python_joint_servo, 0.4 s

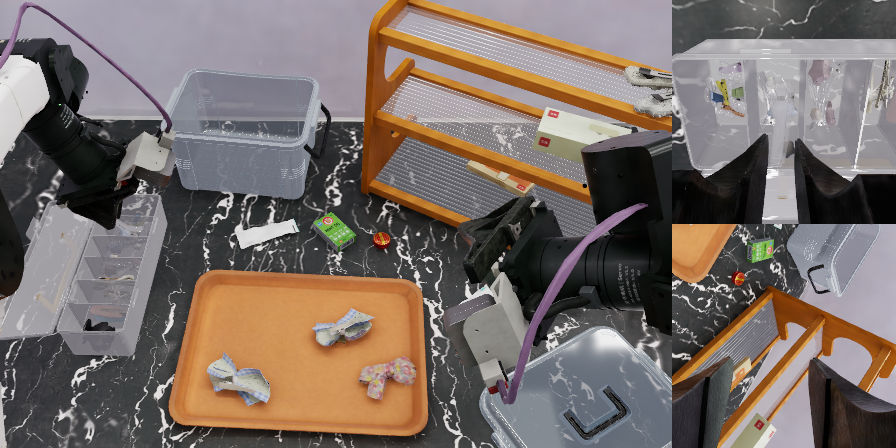R joints 24 58 59 -43 -27 -106, 263 -138 258, 43 67 -60, 40 46 79, 47. L joints 3 135 125 -82 22 95, 455 304 82, 0 -37 -93, -100 2 0, 15. Camera -115 -3 734, 65 0 -76, 1 -100 0
right.servo_j([0.417, 1.012, 1.027, -0.750, -0.468, -1.846])
right.gripper.move(0.047)
left.servo_j([0.059, 2.363, 2.179, -1.425, 0.376, 1.661])
left.gripper.move(0.015)

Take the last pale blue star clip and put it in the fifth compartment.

right.gripper.move(0.046)
left.servo_j([0.059, 2.390, 2.190, -1.421, 0.383, 1.662])
left.gripper.move(0.030)
